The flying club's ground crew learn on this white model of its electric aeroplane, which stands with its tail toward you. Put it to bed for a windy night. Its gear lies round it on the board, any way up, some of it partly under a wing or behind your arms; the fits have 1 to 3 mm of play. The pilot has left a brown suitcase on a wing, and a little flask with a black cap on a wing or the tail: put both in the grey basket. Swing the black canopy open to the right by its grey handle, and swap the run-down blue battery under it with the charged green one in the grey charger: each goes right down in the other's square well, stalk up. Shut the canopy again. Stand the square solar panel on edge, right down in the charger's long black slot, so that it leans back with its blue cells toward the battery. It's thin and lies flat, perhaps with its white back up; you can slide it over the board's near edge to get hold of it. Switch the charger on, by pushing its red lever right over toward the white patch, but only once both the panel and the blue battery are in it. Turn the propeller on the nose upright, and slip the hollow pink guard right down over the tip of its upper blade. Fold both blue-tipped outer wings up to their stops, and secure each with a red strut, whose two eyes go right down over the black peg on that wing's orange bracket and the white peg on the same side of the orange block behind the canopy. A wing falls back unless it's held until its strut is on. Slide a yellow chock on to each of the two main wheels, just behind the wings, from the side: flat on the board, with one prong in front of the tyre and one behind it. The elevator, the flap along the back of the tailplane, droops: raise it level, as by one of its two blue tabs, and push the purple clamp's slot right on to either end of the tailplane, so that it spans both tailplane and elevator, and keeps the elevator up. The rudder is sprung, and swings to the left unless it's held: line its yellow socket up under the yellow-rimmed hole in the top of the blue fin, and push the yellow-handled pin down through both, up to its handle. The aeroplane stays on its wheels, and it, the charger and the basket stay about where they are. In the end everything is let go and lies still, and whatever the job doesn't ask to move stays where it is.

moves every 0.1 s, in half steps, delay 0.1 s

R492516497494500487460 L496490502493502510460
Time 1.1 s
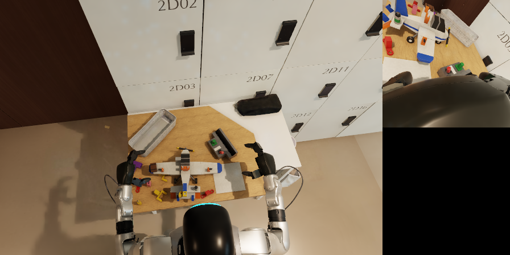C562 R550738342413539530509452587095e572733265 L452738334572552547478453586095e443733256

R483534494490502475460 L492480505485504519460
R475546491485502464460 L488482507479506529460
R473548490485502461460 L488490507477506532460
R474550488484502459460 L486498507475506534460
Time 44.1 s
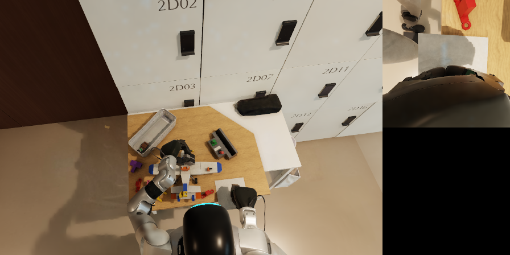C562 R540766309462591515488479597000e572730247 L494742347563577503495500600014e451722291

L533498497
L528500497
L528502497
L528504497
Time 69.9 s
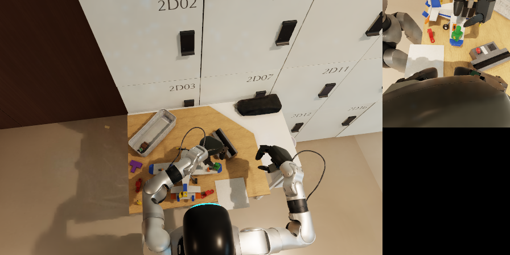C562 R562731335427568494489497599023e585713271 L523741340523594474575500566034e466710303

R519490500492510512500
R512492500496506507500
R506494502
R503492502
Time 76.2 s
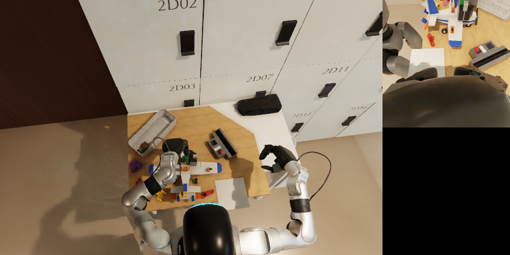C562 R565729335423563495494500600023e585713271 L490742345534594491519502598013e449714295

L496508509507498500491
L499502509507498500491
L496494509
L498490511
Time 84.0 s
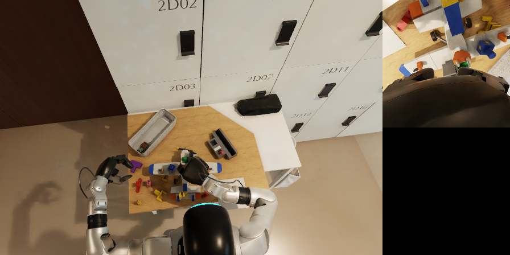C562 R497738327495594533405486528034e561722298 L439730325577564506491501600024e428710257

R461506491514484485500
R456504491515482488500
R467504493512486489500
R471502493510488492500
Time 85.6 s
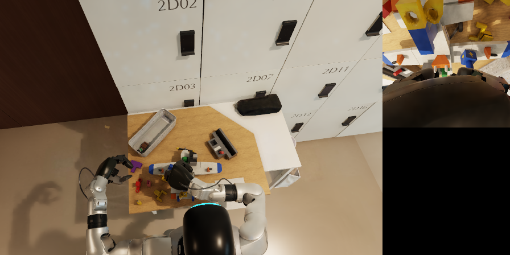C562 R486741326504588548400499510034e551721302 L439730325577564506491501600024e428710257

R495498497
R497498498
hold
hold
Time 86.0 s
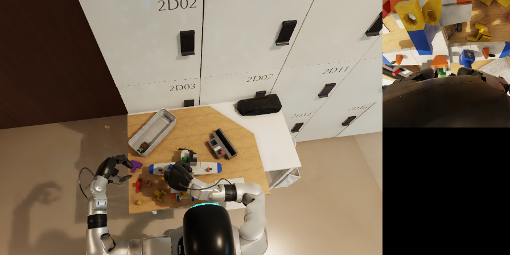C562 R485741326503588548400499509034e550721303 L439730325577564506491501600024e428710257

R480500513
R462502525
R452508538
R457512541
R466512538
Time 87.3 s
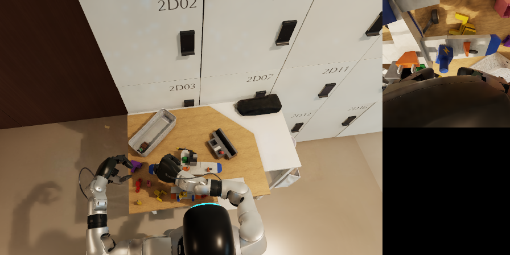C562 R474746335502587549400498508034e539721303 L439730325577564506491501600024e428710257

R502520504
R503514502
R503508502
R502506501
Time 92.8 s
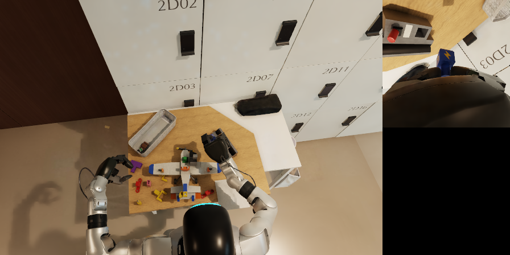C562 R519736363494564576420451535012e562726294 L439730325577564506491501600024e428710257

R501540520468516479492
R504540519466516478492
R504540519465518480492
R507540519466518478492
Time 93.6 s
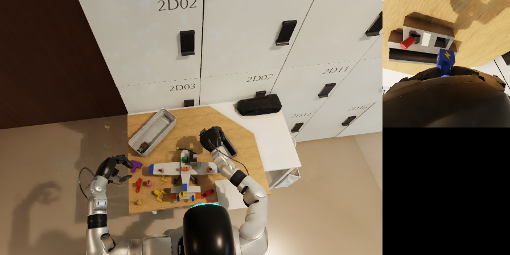C562 R520748369524585546423487563012e553721302 L439730325577564506491501600024e428710257

R505522508486506489492
R502516504493504493492
R501514503496502495492
R498514503
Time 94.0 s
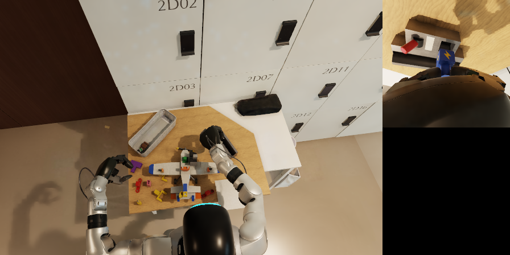C562 R521752370530588538426496567012e549720303 L439730325577564506491501600024e428710257

R498514503
R496514502
R496508502
R496504502
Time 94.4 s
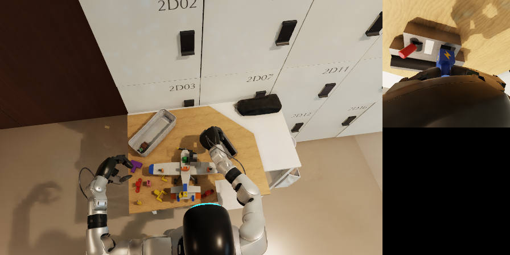C562 R521755371530588537426496567012e547721303 L439730325577564506491501600024e428710257

hold
hold
R496500499
R496500499
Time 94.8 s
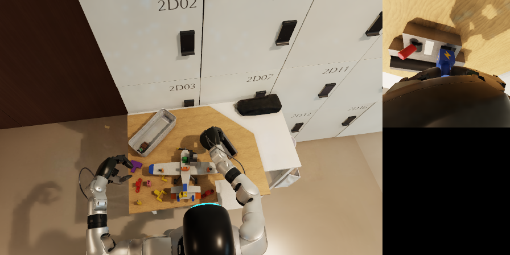C562 R521755371530588537426497568012e547721303 L439730325577564506491501600024e428710257

hold
hold
hold
hold
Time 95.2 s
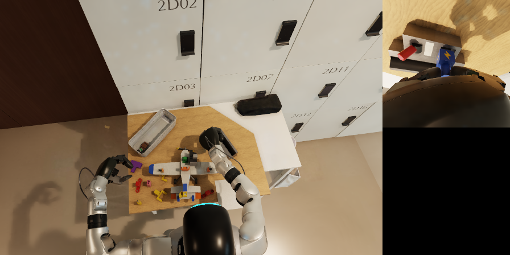C562 R521756371531588537426497567012e547721303 L439730325577564506491501600024e428710257

R499500502
R499502502
R499508502
R499512502
R502516501
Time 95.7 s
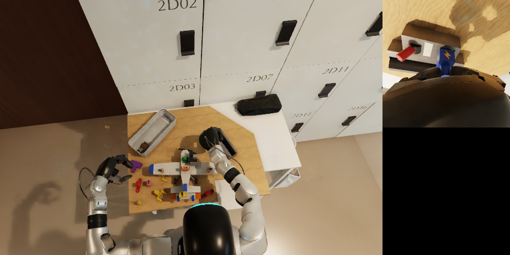C562 R521756371531588537426497567012e546721303 L439730325577564506491501600024e428710257

R502518501
R502514501
R502516501
R500518500
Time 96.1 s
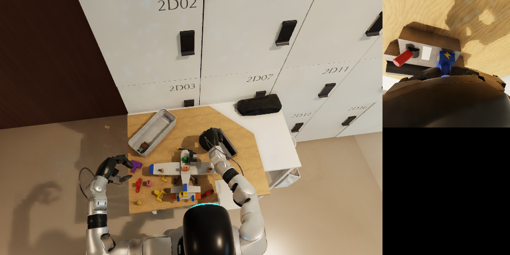C562 R521759371531587538426497567012e544721303 L439730325577564506491501600024e428710257

R500516500
R503514499
R502516501
R500514500
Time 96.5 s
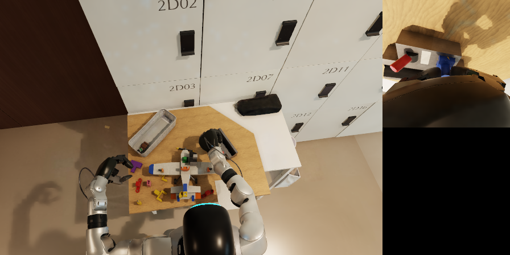C562 R521761371531587538426497567012e542722303 L439730325577564506491501600024e428710257

R503510499
hold
hold
hold
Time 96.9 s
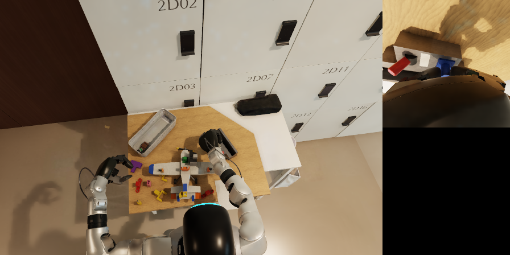C562 R521762371531587538426497567012e541722303 L439730325577564506491501600024e428710257

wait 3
R501502498498500499521
R501502498498500499521
R501502498498500499516
R501502498498500499511
R500502500498500499508
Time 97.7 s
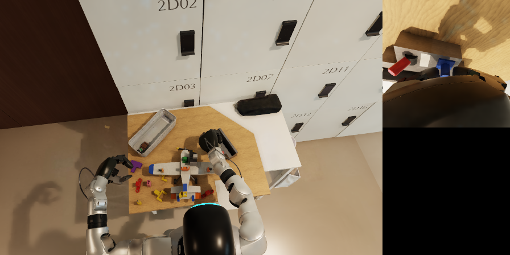C562 R521762371531587538426497567020e541722303 L439730325577564506491501600024e428710257

R500500500500500500506
R502500501500500500506
R500500500500500500505
R500500500500500500505
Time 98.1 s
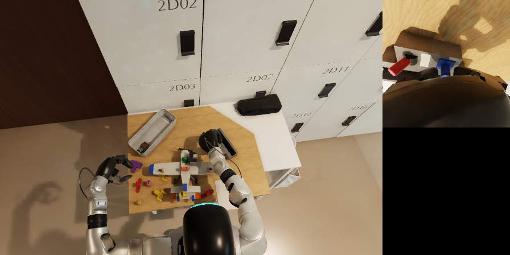C562 R521762371532587537426498567022e541722303 L439730325577564506491501600024e428710258

R496478495500500500505 L525502509501500503509
R493456493502500501505 L550504518499500504509
R497450486499502509505 L573508524498502506508
R503460478495504516505 L579510525498502506506
R512468477492508519505 L579514525497502508505
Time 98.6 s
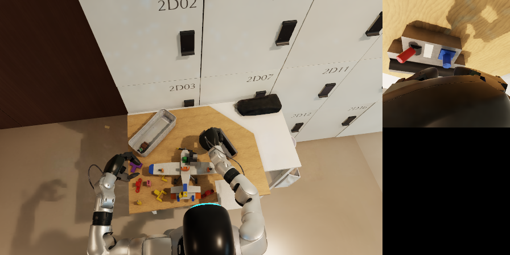C562 R521756370531588537427497568022e547721303 L447730328576565506492500600028e428711260

R517472478490510522500 L576516526497502508505
R520476477488512526500 L576516526496500509505
R527478477489514528500 L576518523496500509500
R527478477489514528500 L576518523497500512500
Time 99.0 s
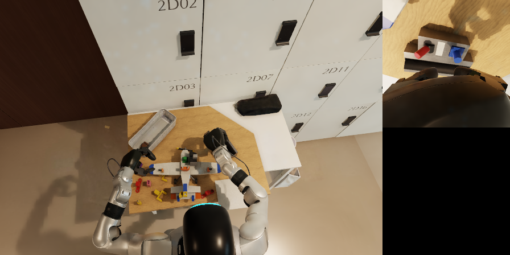C562 R525752366522593529431494572022e555721301 L462731334574567505493500600029e430713268

R529478478489514528500 L576518523498500511500
R527478480490512527500 L575516525498500511500
R530478479489512528500 L575516525498500511500
R530476479489514528500 L574516526497502512500
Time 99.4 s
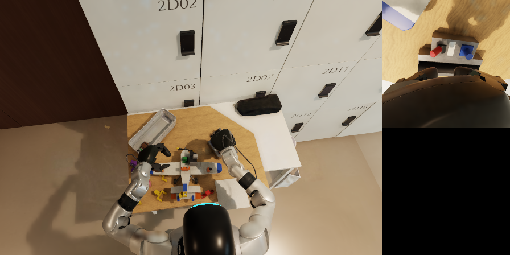C562 R529750362510597521438490577022e561721298 L476732338571570504494500600029e436716279

R530476479489514528500 L572516525500502512500
R532476476489514531500 L570516529500500512500
R541474474488516533500 L571514530500500512500
R532476480491514525500 L554508523501498510500
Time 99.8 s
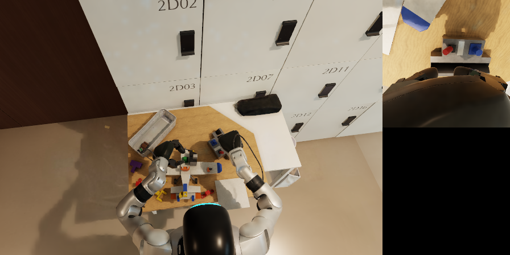C562 R535747357495599512445487583022e566721294 L490734343568573502496501600029e444718289

R532472480489514528500 L540508519501498510500
R538472475487516532500 L536506518502498508500
R551468469485520538500 L529500514503500507500
R550466468487520539500 L513498509504500505500
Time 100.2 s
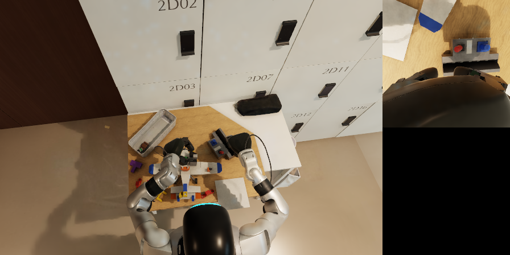C562 R541743353480598504455487588023e571721290 L497736346566575501496502600029e451718294

R548464469486520541500 L501496506505500503500
R548464469484520540500 L504494505505502503500
R548464469485520538500 L505492503505502503500
R550464468485520538500 L505494503
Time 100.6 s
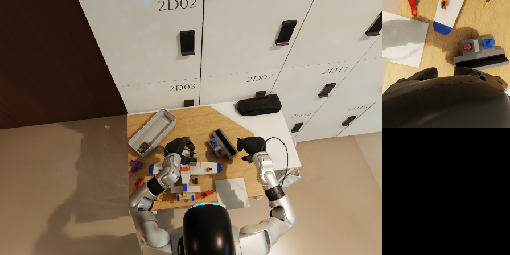C562 R548739347459591498468488594023e576720283 L498736346565576502495502600029e453718295

R551464466485520538500 L503494502
R551466469486520536500 L504496501
R537474479493514526500 L503496499
R534476481493512522500
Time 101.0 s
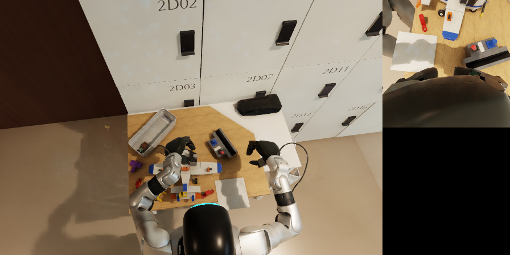C562 R556734341440580494480493598023e580720278 L498736346564577502495501600029e453717295

R534480481491512521500
R536482481490512520500
R530486486493512515500
R528488487495510511500
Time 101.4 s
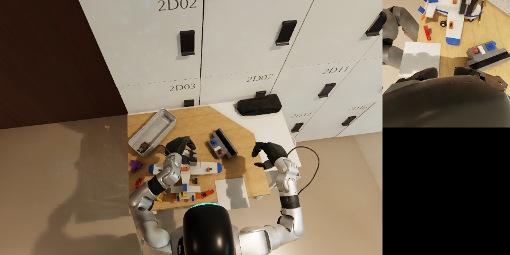C562 R560732339431572493486496599023e581719276 L498735346564577503496500600029e453717296

R525490488495510511500
R525488488495508511500
R525490488496508509500
R525490488495508508500
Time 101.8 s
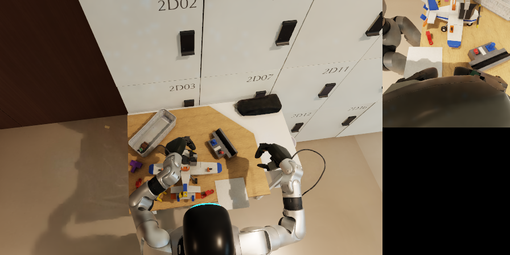C562 R562730337425566494490498599023e581719274 L498735346564577503496500600029e453717296

R521492490496508507500
R517494492497506505500
R513498494
R512498496
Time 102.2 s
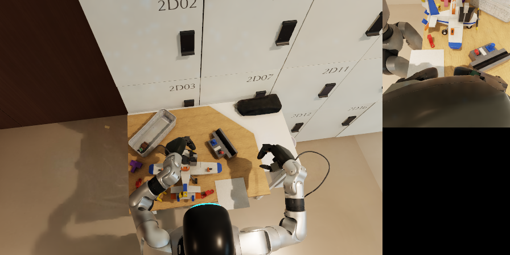C562 R564729336423563494492500600023e582719273 L498735346564577503496500600029e453717296

R511498498
R511498498
R508498498
R504500498
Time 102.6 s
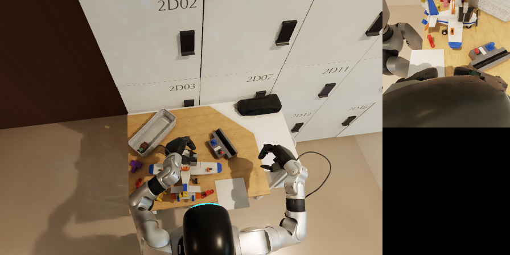C562 R565729336422563494493500600023e582719273 L498735346564577503496500600029e453717296

hold
hold
hold
hold
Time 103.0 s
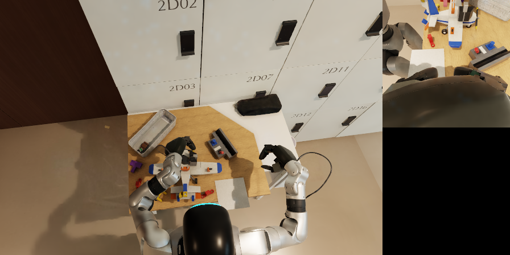C562 R565729335422563495494500600023e582718273 L498735346564577503496500600029e453718296

L504512501
L509522501
L509528501
L506524499
L506520499
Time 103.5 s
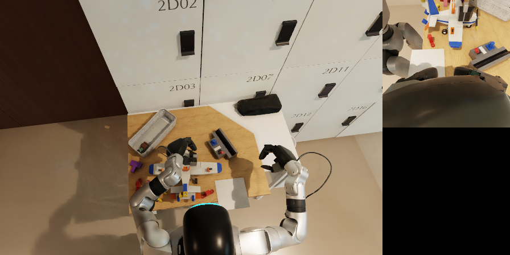C562 R565729335422563495493500600023e582718273 L500738346564577503496500600029e454719295

L506520499
L507522497
L506522499
L508520498
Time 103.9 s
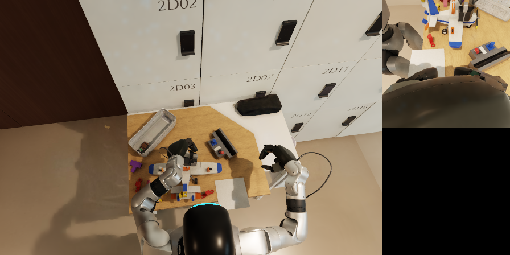C562 R565729335422563495493500600023e582718273 L500741346564577503496500600029e455720295

L506516499
L504512498
L501508498
L501506498
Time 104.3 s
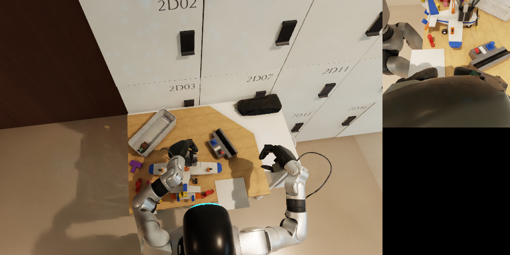C562 R565729335422563495493500600023e582718273 L501742347564577503496499600029e455721294

L501506498
L501506496498500499469
L499506497498500499469
L501502498500500500479
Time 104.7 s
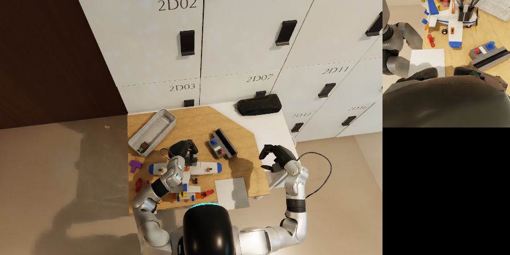C562 R565729335422563495493500600023e582718273 L501743346564577503496500600018e455721294

L500500500500500500491
L500500500500500500491
L500500500500500500491
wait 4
L486494500
L469488499
L453488498
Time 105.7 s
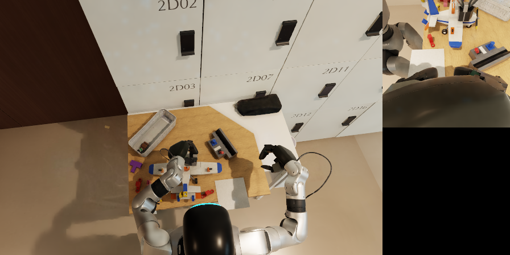C562 R565729335422563495493500600023e582718273 L500743346564577502496500600013e454721294

L448490500
L448500500
L449506498
L451514499
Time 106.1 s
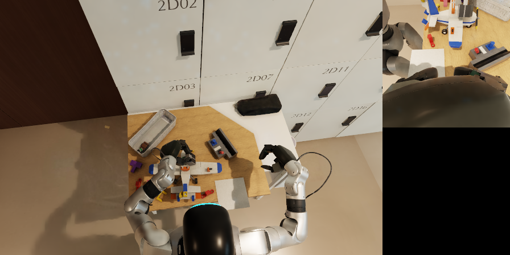C562 R565729335422563495493500600023e582718273 L492742346564577503496499600014e449720291

L451522499
L465518499
L467524500
L469528499
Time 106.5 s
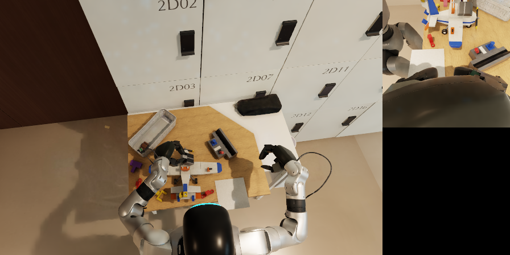C562 R565729335422563495493500600023e582718273 L487744346565576503498498600014e445720287

L469530499
L473528497496496502491
L481524497
L485522497
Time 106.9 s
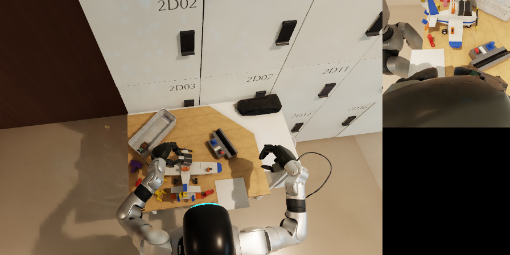C562 R565729335422563495493500600023e582718273 L483747346565576503497499600014e443721286

L487524498
L488524497
L488524497
L492518497
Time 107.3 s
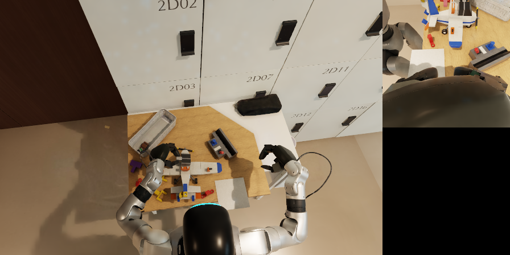C562 R565729335422563495493500600023e582718273 L481750346565576503497499600014e443722285

L495512497
L497508498
L498506496
L498506496
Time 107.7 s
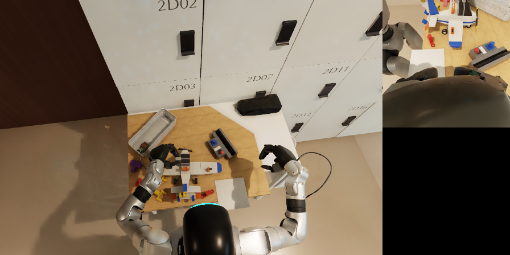C562 R565729335422563495493500600023e582718273 L481751346565576503496499600014e443722284

L499506497
L499504497
L499504497
L499504497
L499504497
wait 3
L498502499500500500521
L498502499500500500521
L500500500500500500515
L499494504502500501510
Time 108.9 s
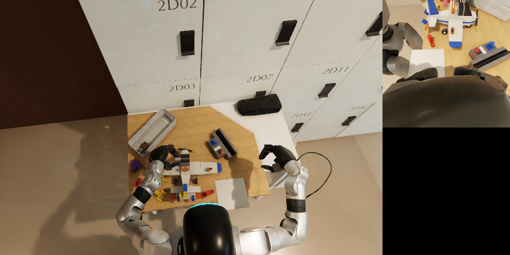C562 R565729335422563495493500600023e582718273 L481752345565576501496501600020e443723284

L501492506504500501508
L501492506504500501506
L501490506504500501506
L502492504503500499505
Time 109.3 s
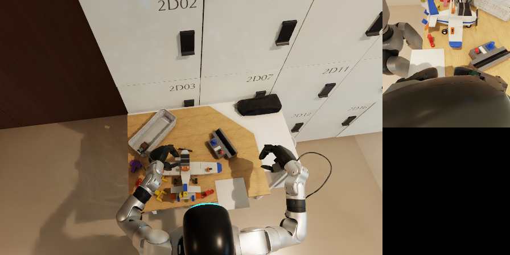C562 R565729335422563495493500600023e582718273 L480753345564576502496501600024e443722284

L501494503503500499505
L492474502
L484454502
L479446517503492499540
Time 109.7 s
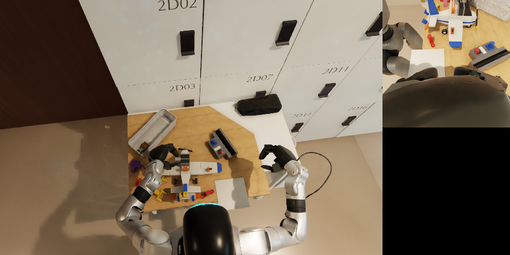C562 R565729335422563495493500600023e582718273 L480750346564577503496499600024e443722284

L477450532506484499540
L473470552510472499540
L469486566513464502528
L466510574515460503519
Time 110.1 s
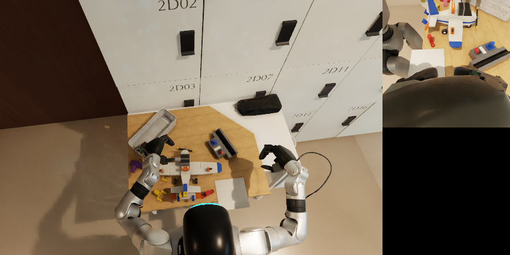C562 R565729335422563495493500600023e582718273 L477742352564576514486494599056e443719287

L461526575516458505513
L469528551509470504509
L480540542507478504507
L489554538507482504505
